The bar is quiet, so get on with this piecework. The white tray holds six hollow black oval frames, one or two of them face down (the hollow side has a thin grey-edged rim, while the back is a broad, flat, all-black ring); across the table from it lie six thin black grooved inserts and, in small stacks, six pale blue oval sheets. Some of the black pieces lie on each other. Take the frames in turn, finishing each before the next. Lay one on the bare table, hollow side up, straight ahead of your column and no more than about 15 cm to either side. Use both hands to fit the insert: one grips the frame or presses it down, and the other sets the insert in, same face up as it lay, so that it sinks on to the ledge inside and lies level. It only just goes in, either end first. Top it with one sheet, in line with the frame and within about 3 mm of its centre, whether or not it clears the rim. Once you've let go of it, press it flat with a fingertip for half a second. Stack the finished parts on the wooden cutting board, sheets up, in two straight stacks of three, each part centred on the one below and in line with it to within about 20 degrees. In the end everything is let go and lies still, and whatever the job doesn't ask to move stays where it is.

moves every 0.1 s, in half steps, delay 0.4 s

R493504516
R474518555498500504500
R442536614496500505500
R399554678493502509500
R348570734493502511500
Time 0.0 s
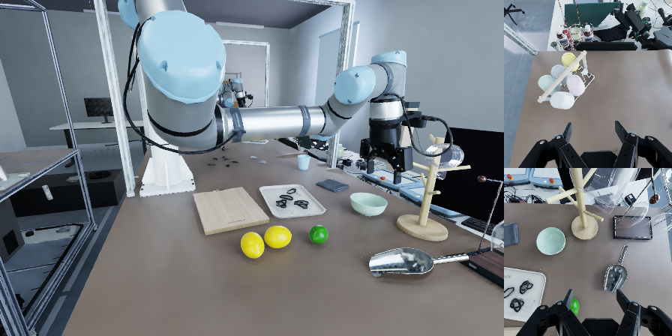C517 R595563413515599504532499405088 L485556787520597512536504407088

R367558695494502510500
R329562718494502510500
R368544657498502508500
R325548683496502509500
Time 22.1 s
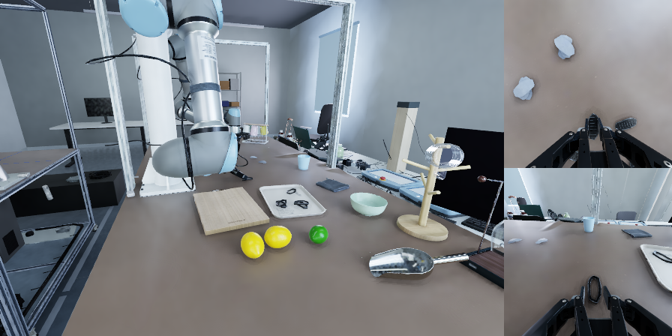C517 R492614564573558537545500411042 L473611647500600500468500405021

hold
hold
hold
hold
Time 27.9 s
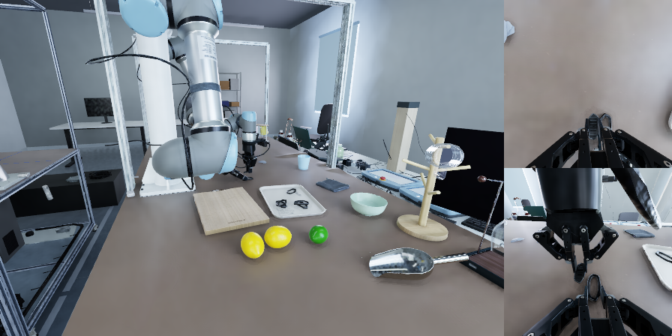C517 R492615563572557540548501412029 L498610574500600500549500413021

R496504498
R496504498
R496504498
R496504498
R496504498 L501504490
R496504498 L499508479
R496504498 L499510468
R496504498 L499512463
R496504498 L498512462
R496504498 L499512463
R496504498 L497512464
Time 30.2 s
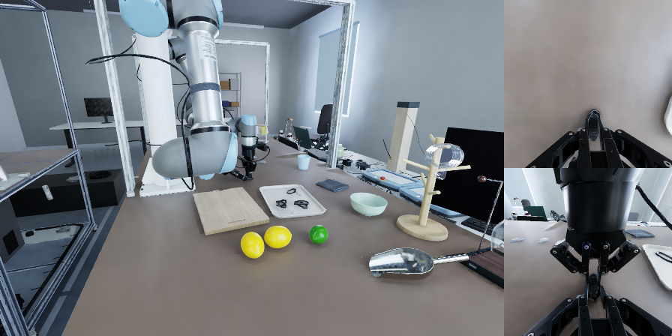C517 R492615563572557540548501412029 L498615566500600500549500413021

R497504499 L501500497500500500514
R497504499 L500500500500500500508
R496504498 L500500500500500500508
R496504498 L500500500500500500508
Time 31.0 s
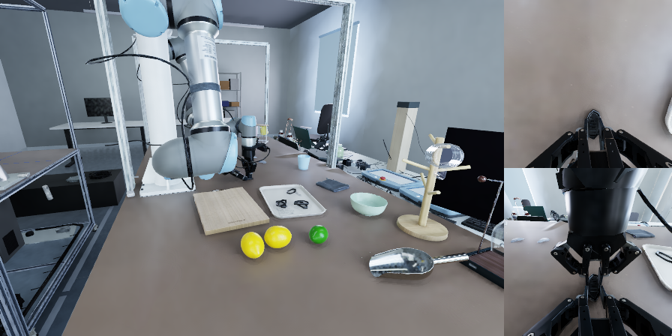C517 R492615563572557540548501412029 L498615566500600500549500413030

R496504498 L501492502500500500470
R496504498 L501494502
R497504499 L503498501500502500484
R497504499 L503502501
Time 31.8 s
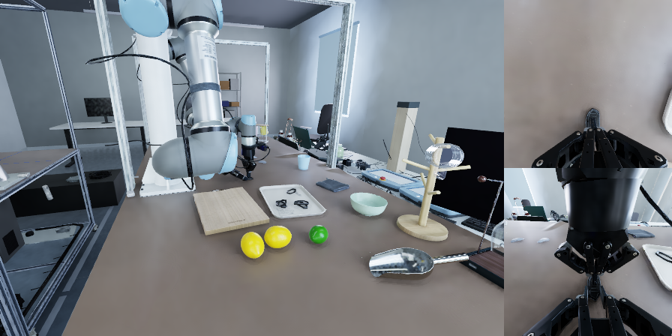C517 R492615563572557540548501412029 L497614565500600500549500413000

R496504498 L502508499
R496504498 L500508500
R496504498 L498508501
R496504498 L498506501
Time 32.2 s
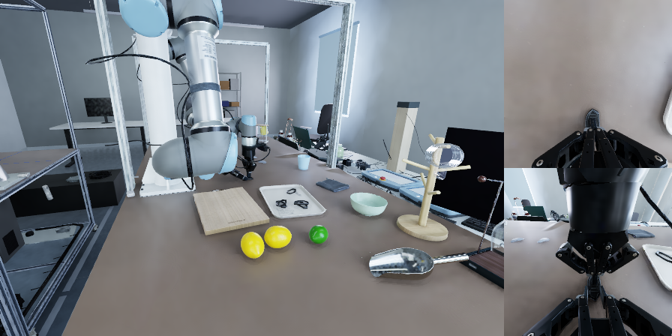C517 R492615563572557540548501412029 L498615565500600500548500412000

R497504499 L497508502
R497504499 L495508503
R496504498 L494510506
R496504498 L494510506
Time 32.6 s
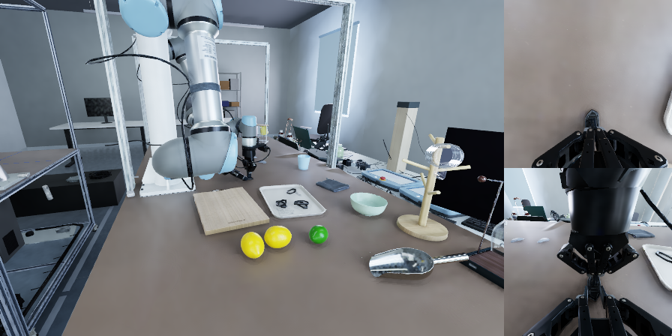C517 R492615563572557540548501412029 L498615565500600500548500412000

R496504498 L493510504
R496504498 L495508503
R496504498 L494506501
R496504498 L496504500
R496504498 L498504501
R497504499
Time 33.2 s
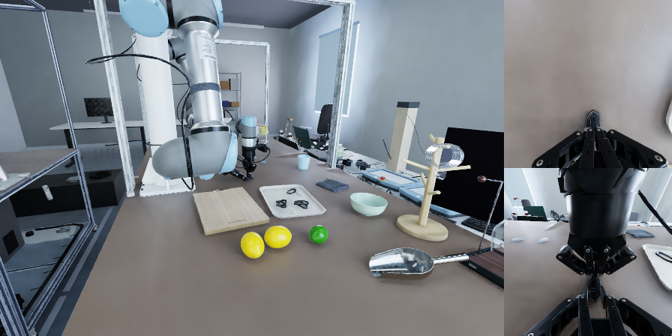C517 R492615563572557540548501412029 L498616566500600500548500412000

R497504499
R496504498
R496504498
R496504498
R496504498
R496504498
R496504498
R497504499
R497504499 L498502501
R496504498 L498502504
R496504498 L498502504
R496504498 L498502504
R496504498 L498502504
R496504498 L498502504
R497504499 L498502504
R497504499 L499502503
R496504498 L498502501
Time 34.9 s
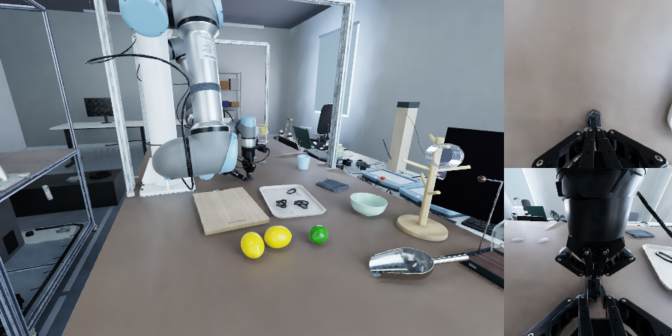C517 R492615563572557540548501412028 L497617566500600499548499412000

R496504498 L498502501
R496504498 L498502501
R496504498 L499502503
R496504498 L499502503
R497504499 L499502503
R497504499 L498502501
R497504499 L500492500
R496504498 L502482499
R496504498 L503470501502500499534
R496504498 L503460501500500500534
R496504498 L505450501500502500534
R496504498 L506454506500500500533
R496504498 L506464506500500500520
R496504498 L506474506500500500506
R497504499 L507484503
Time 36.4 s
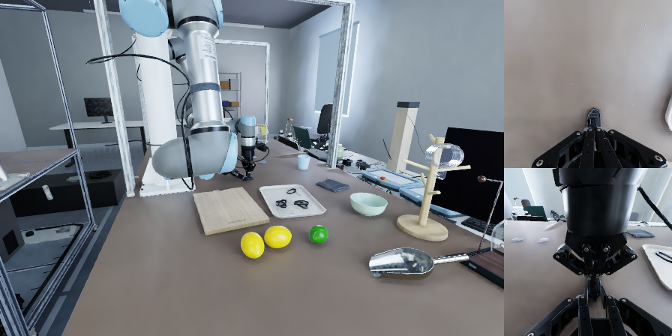C517 R492615563572557540548501412028 L497614566500600500548500412007

R497504499 L507490503
R496504498 L505492501
R496504498 L505494501
R496504498 L505494501
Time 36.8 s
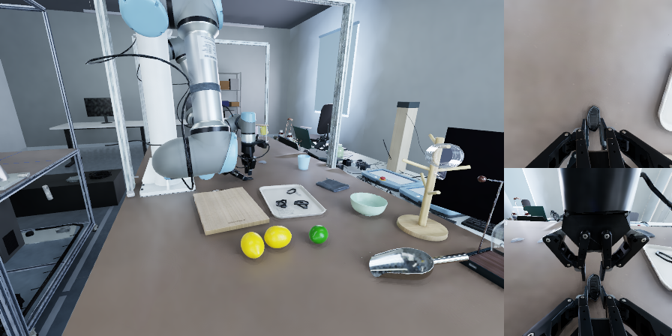C517 R492615563572557540548501412028 L497610566500600500548500412034

R496504498 L504494500
R496504498 L502496499
R497504499
R497504499
R496504498
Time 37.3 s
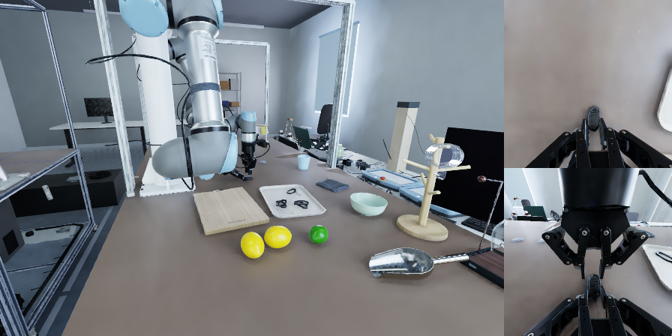C517 R492615563572557540548501412028 L497610566500600500548500412033

R496504498
R496504498
R496504498 L520508546
R496504498 L568518666503494501500
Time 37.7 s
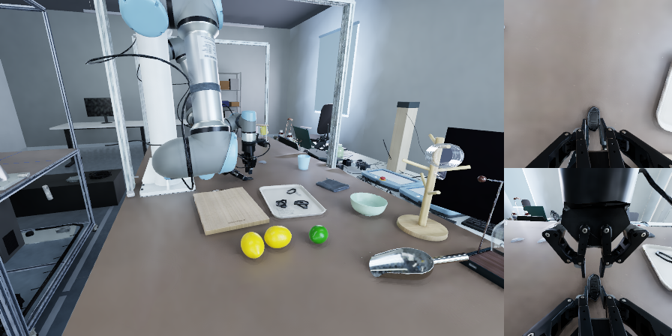C517 R492615563572557540548501412028 L498609566500600500547500412033

R497504499 L617520823503488501500
R496504498 L607520806503490501500
R496504498 L580512745503492501500
R496504498 L581500813500488500500
R496504498 L557496741500492500500
R497504499 L562484812499488498500
R497504499 L543484742499490498500
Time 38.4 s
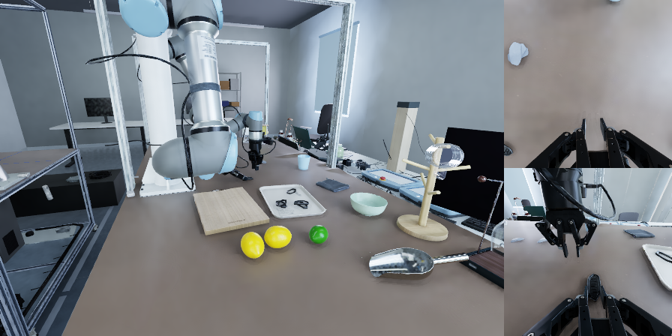C517 R492615563572557540548501412028 L510611597500600501551501414033

R496504498 L532482727497490499500
R496504498 L518486657497494499500
R496504498 L509492602
R496504498 L502496559
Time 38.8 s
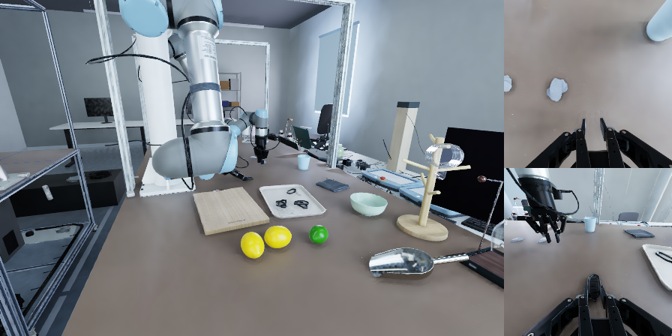C517 R492615563572557540548501412028 L517611624500600501554501416033

R496504498 L501500532
R497504499 L500500519
R497504499 L499500510
R496504498 L500502507
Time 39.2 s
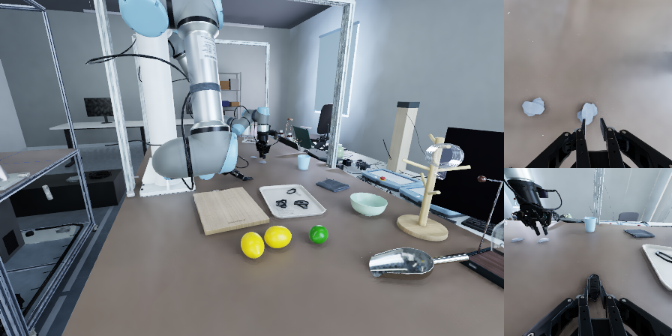C517 R492615563572557540548501412028 L520608646500600500556500417033

R496504498
R496504498
R496504498
R497504499
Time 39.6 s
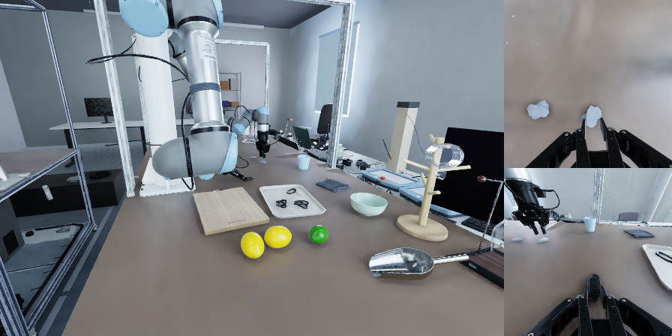C517 R492615563572557540548501412028 L520608648500600500556499417033

R497504499
R496504498
R496504498
R496504498
R496504498
R497504499
R497504499 L501510497
R496504498 L502520499
R496504498 L504530500
R496504498 L504534500
R497504499 L504534500500498500500
R497504499 L503532501
R496504498 L503524501
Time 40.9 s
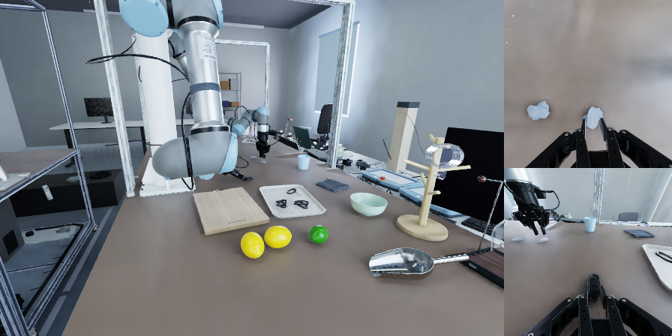C517 R492615563572557540548501412028 L520610649500600500556500417033

R496504498 L501520502
R496504498 L501518502
R496504498 L500514500
R497504499 L500512500
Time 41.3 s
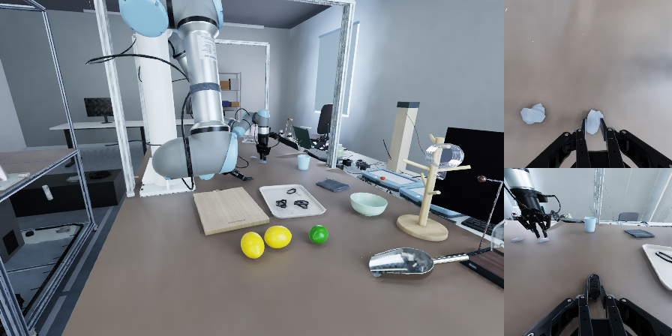C517 R492615563572557540548501412028 L520613649500600500557500418033

R497504499 L500508500
R497504499 L500504500
R496504498 L500502500500500500466
R496504498 L500502500500500500466
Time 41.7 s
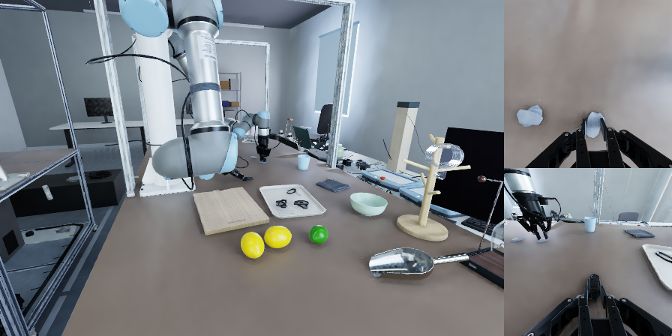C517 R492615563572557540548501412028 L521616649500600500557500418033

R496504498 L500502500500500500466
R496504498
R497504499 L500500500500500500475
R497504499 L500500500500500500475
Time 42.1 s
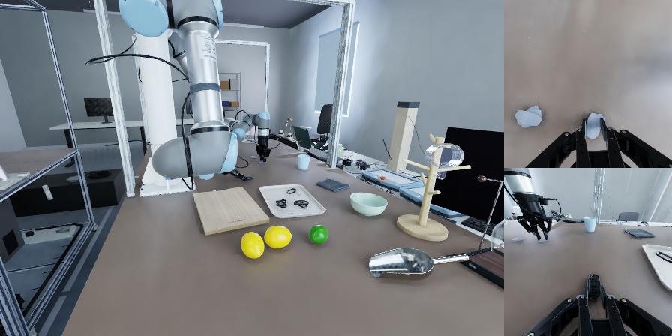C517 R492615563572557540548501412028 L521616649500600500557500418033

R497504499 L499488498500500500475
R496504498 L499476498
R496504498 L498464497
R496504498 L497456499
R496504498 L499460503
R497504499 L500470504
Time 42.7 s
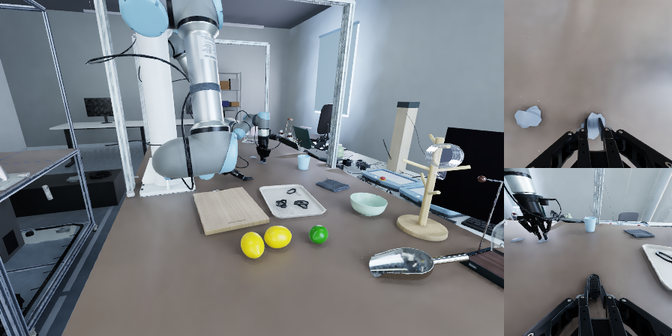C517 R492615563572557540548501412028 L521616649500600500557500418025

R496504498 L500480504
R496504498 L500488504
R496504498 L500494504
R497504499 L500496504
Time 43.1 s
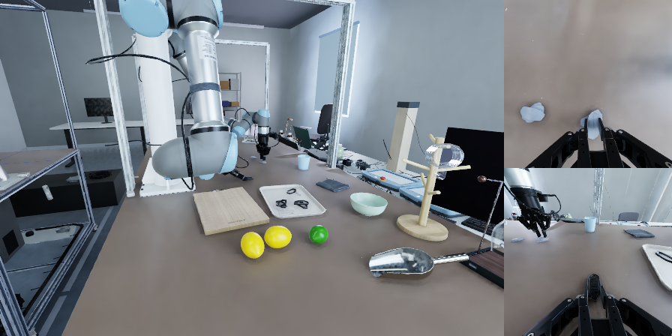C517 R492615563572557540548501412028 L520612648500600500557500418025

R497504499 L502498503
R497504499
R496504498
R496504498
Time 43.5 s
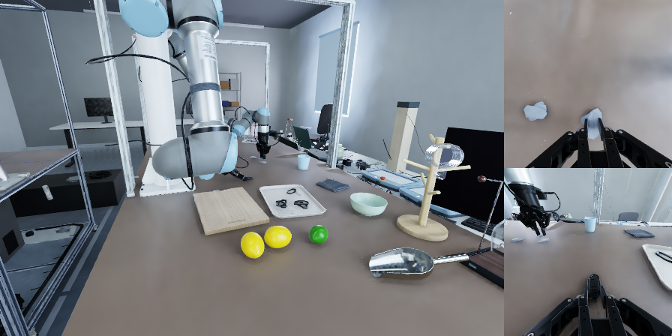C517 R492615563572557540548501412028 L520610648500600500557500418025

R496504498
R496504498
R496504498
R497504499
R497504499
R496504498
R496504498
R496504498
R496504498
R497504499 L492506456501502502490
R497504499 L473514344503508501490
R497504499 L436518203503514501490
R496504498 L439514225503514501490
R496504498 L449508281503510501490
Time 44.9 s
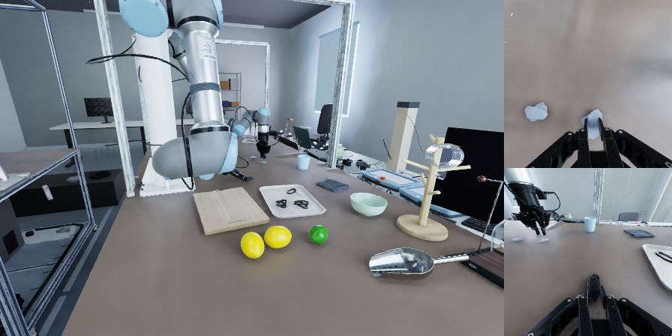C517 R492615563572557540548501412028 L521610648500600500557500418025

R496504498 L418498225500512500490
R496504498 L434496290500510500490
R496504498 L403486230497512499490
R497504499 L422488293497510499490
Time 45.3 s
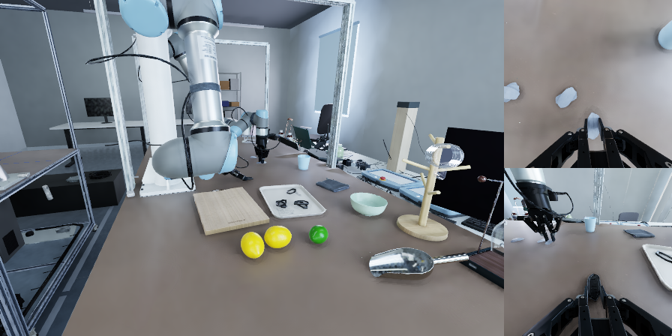C517 R492615563572557540548501412028 L516612624500600501553501416025

R496504498 L421484307497508499490
R496504498 L445488368
R496504498 L463490415
R497504499 L479494452
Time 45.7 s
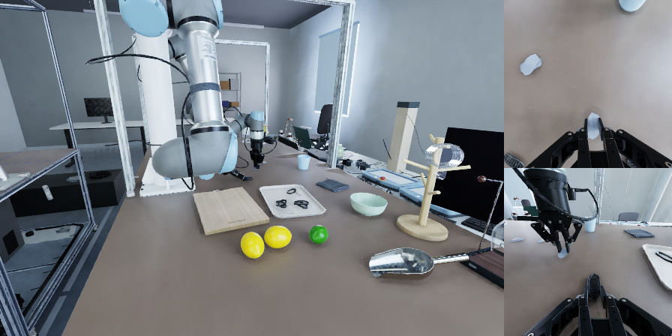C517 R492615563572557540548501412028 L506612591500600501549500413025

R497504499 L488496477
R497504499 L494498490
R496504498 L497498495
R496504498
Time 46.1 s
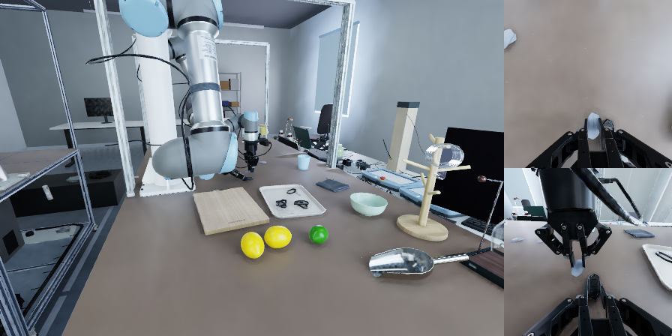C517 R492615563572557540548501412028 L500610576500600500547500412025

R496504498
R496504498
R497504499
R497504499
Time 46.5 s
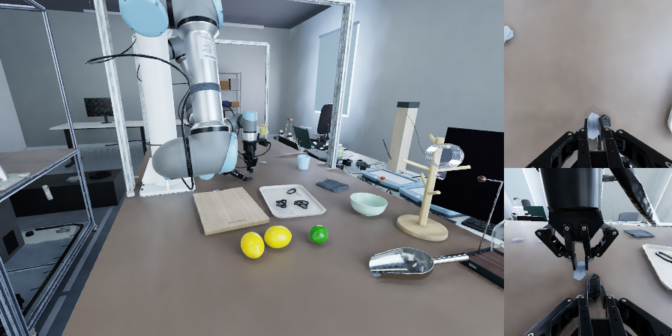C517 R492615563572557540548501412028 L499610575500600500547500412025

R497504499
R496504498
R496504498
R496504498 L498506489
R496504498 L497508479
R497504499 L496512470
R497504499 L494514462
R496504498 L494514462
R496504498 L492514463500498500490
R496504498 L494512466
R497504499 L493512469
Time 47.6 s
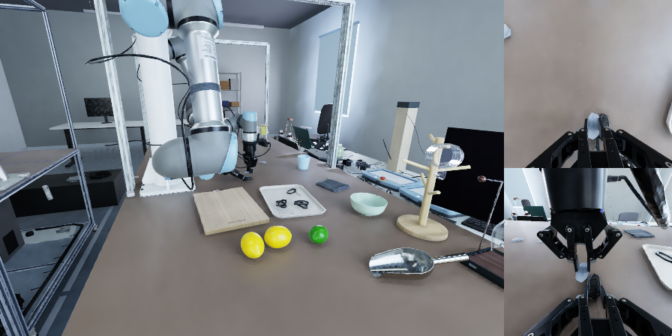C517 R492615563572557540548501412028 L499611572500600500547500412025

R497504499 L492510475
R497504499 L492514479
R496504498 L492516482
R496504498 L492516486
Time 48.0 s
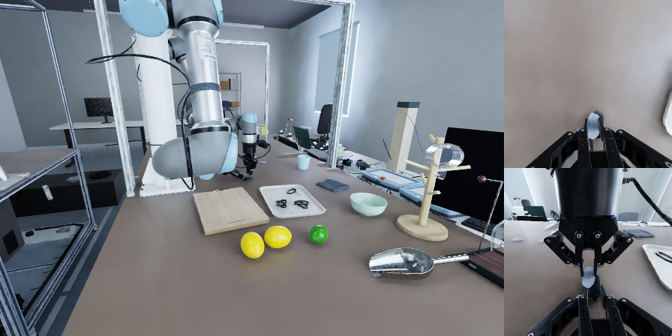C517 R492615563572557540548501412028 L499612569501600500548499412025

R496504498 L496516493
R497504499 L497516495
R497504499 L498512497
R497504499 L498510497
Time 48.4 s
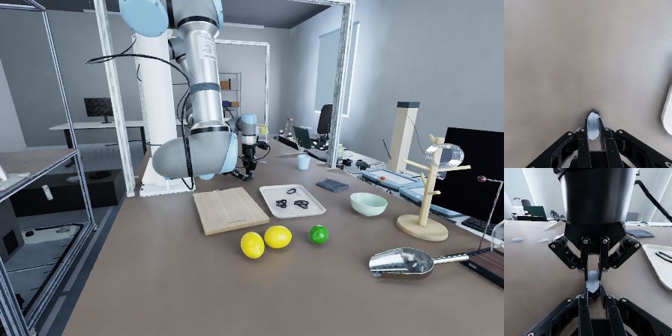C517 R492615563572557540548501412028 L498613566500600500548500412025

R496504498 L499508498
R496504498 L499504498
R496504498 L499504498
R497504499
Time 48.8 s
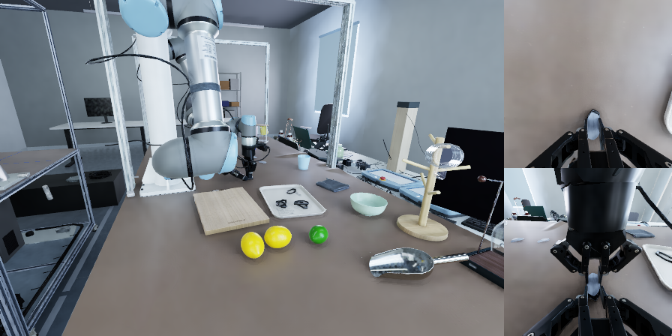C517 R492615563572557540548501412028 L498615566500600500548500412025

R497504499 L499502498500500500514
R497504499 L499500498500500500509
R496504498 L499500498500500500509
R496504498 L500500500500500500509
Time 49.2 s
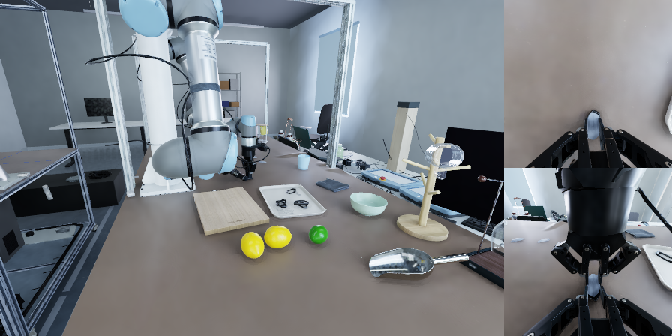C517 R492615563572557540548501412028 L498615566500600500548500412025

R496504498 L500496500500500500505
R496504498 L500492500
R497504499 L500490500500500500466
R497504499 L500490500500500500466
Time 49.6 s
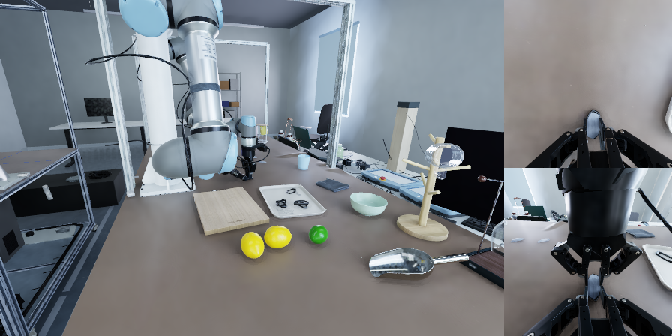C517 R492615563572557540548501412028 L498616566500600500548500412031

R497504499 L501492502500500500466
R496504498 L501494502
R496504498 L503498501500500500480
R496504498 L503502501500498500494
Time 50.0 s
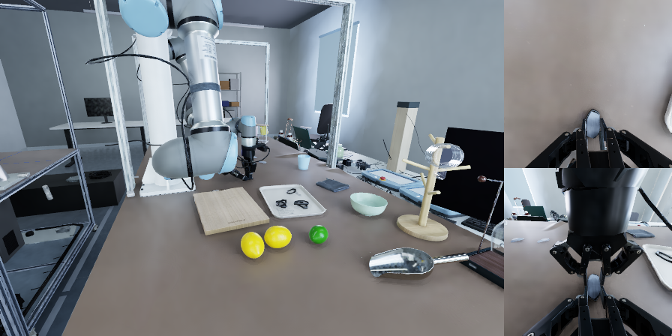C517 R492615563572557540548501412028 L497615565500600500548500412033

R496504498 L504504500
R497504499 L504506500
R496504498 L505506497
R497504499 L502506499
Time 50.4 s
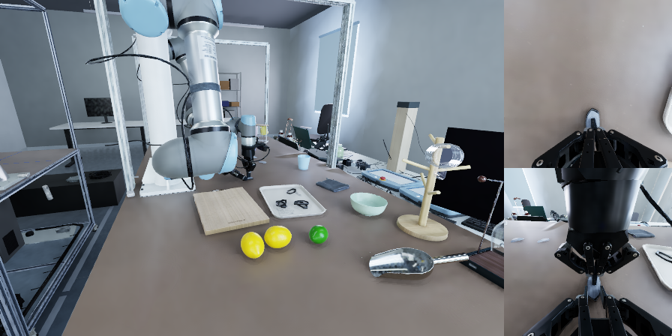C517 R492615563572557540548501412028 L497614565500600500548500412000

R496504498 L500506500
R496504498 L499506503
R496504498 L499506503
R497504499 L498508504
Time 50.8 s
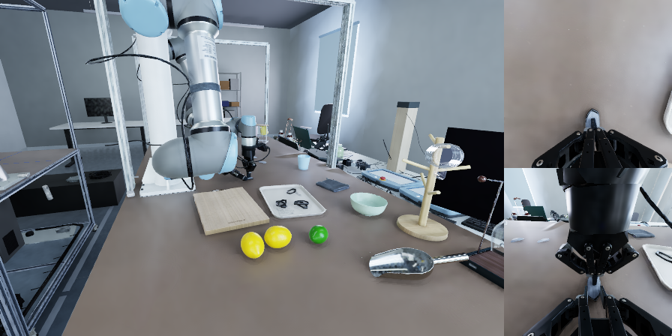C517 R492615563572557540548501412028 L498615565500600500548500413000

R497504499 L497510507
R497504499 L495512508
R496504498 L495510508
R496504498 L496508505
R496504498 L496508505
R496504498 L495506503
R496504498 L495506503
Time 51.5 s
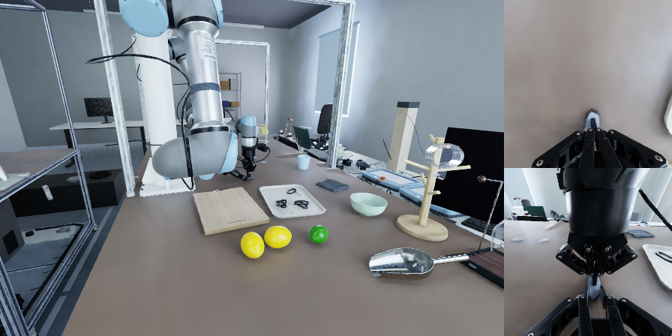C517 R492615563572557540548501412028 L498616565501600499549499413000

R497504499 L495506503
R497504499 L495506503
R497504499 L497506502
R496504498 L497506502
R496504498 L497506502
R496504498 L497506502
R496504498 L497506502
R496504498 L497506502
R496504498 L497506502
R497504499 L496506505
R497504499 L495506508
R496504498 L494506506
R496504498 L492506502
R496504498 L491504501
R496504498 L492504498
R497504499 L493504497
R497504499 L497502495
R497504499 L500502496
R496504498 L502502496
R496504498 L503502498
R496504498 L504502502
R496504498 L504502502
R496504498 L503500505
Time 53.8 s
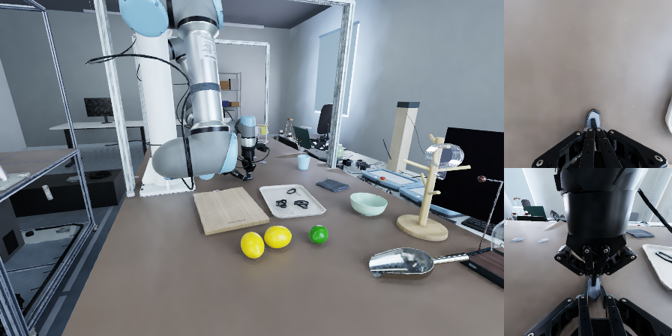C517 R492615563572557540548501412028 L497616565501600500549499413000

R496504498 L504500507
R497504499 L502502508
R497504499 L501502509
R496504498 L499504510
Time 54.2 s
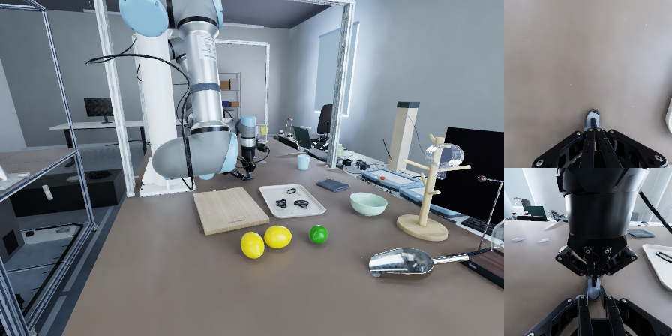C517 R492615563572557540548501412028 L498616565500600500549500413000

R496504498 L500504507
R496504498 L499504505
R496504498 L497504502
R497504499 L497502502
R497504499 L496504500
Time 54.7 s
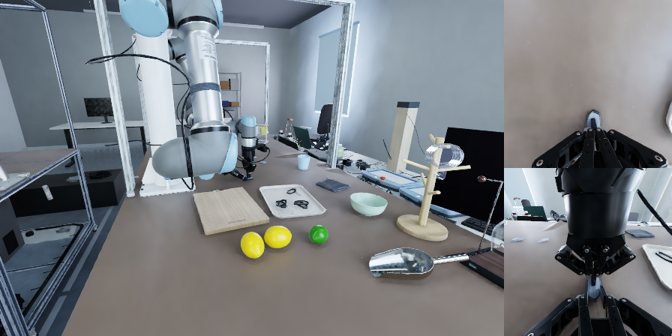C517 R492615563572557540548501412028 L498616566500600500549499413000

R496504498 L497504499
R496504498 L497506499
R496504498 L497504499
R496504498 L497504499
R497504499 L497504499
R497504499 L497504499
R497504499 L497504499
R496504498 L497504499
R496504498 L497504499
R496504498 L497504499
R496504498 L497504499
R497504499 L497504499
R497504499 L497504499
R496504498 L497504499
R496504498 L497504499
R496504498 L497504499
R496504498 L497504499
R497504499 L497504499
R497504499 L497504499
R497504499 L499502498
R496504498 L501498497
R496504498 L501490497
R496504498 L501482497
R497504499 L503474505501500502534
R497504499 L506466510500500500534
R496504498 L511462519500500500534
R496504498 L513462525500500500533
R496504498 L512466528500500500520
R496504498 L511476522500500500506
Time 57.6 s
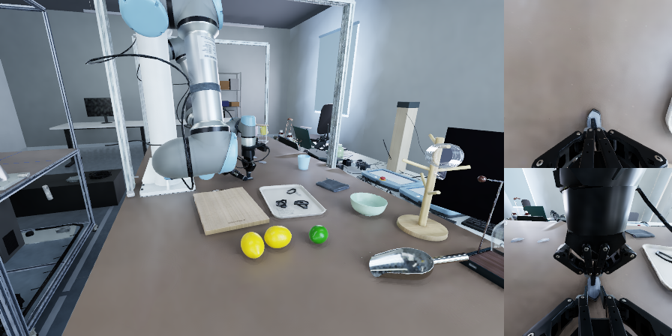C517 R492615563572557540548501412028 L497615566500600500549500413000

R497504499 L506484515
R497504499 L505490509
R497504499 L503496505
R496504498 L502498503
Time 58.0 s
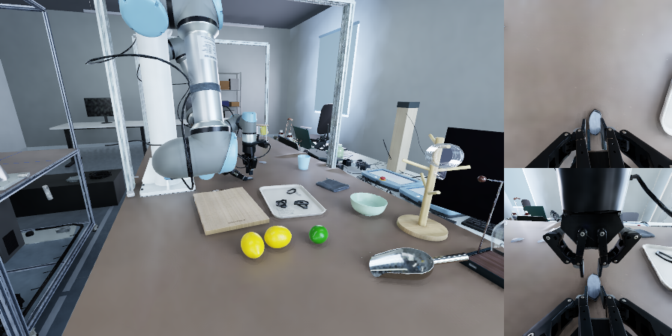C517 R492615563572557540548501412028 L499610568500600500549500413034

R496504498
R496504498
R496504498
R497504499
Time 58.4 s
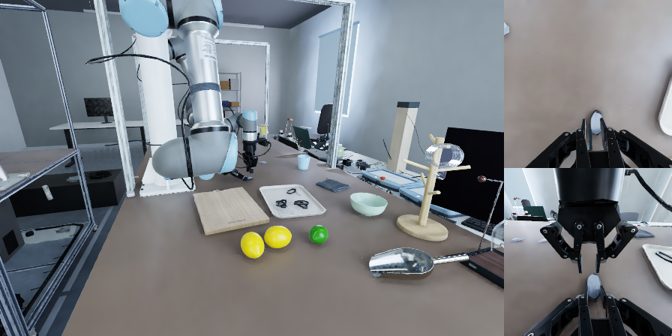C517 R492615563572557540548501412028 L499609570500600500549500413033

R497504499
R497504499
R496504498
R496504498
R496504498 L497502507500496500500
R496504498 L490508522500488500500
R496504498 L478514546500476500500
R497504499 L463522575500462500500
R497504499 L447528606500448500500
R497504499 L430530632500434500500
R496504498 L417528654500424500500
R496504498 L404522668500414500500
R496504498 L394514679500410500500
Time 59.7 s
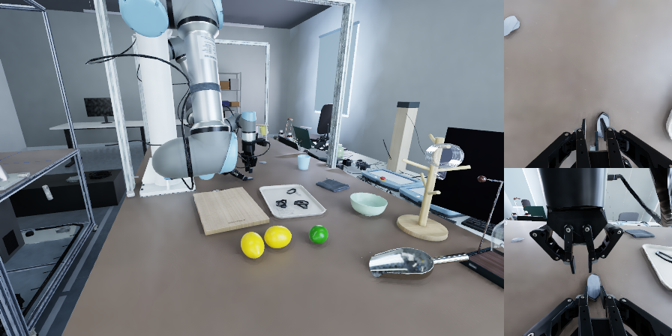C517 R492615563572557540548501412028 L496611576500600500558500419033

R496504498 L388502680500406500500
R497504499 L385492675500408500500
R496504498 L388482664499412498500
R496504498 L395474648499418498500
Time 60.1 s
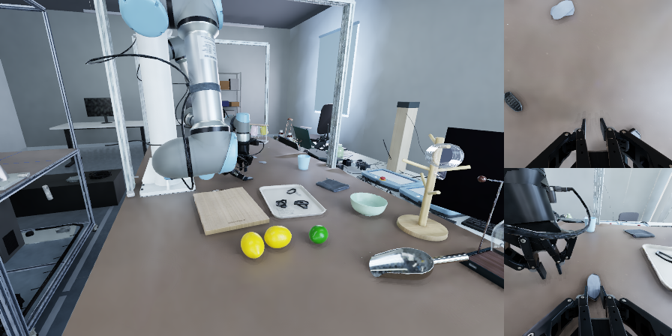C517 R492615563572557540548501412028 L487614592500600500578500438033

R496504498 L406470628499428498500
R496504498 L422472604500440500500
R497504499 L442476574500456500500
R497504499 L463484547500470500500
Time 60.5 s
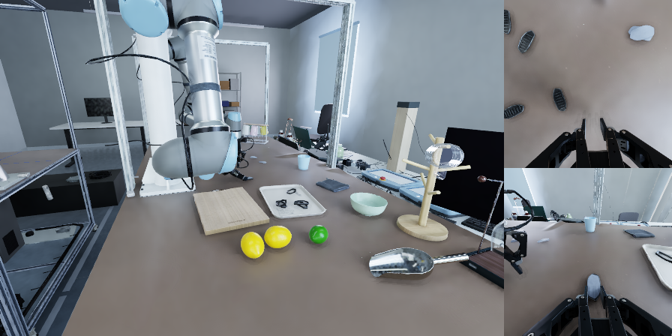C517 R492615563572557540548501412028 L472614616500600500597500476033

R497504499 L479490527500482500500
R496504498 L489494513500492500500
R496504498 L496496505
R496504498
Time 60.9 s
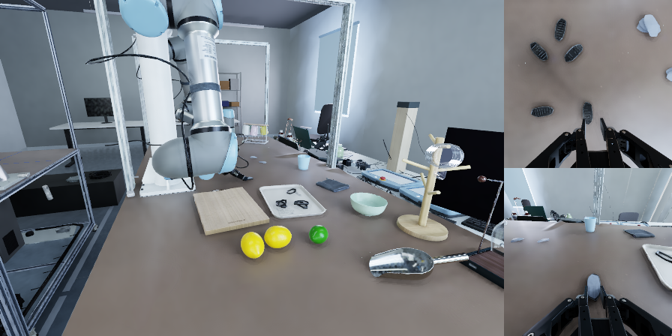C517 R492615563572557540548501412028 L464611627500600500600500497033

R496504498
R496504498
R497504499
R497504499
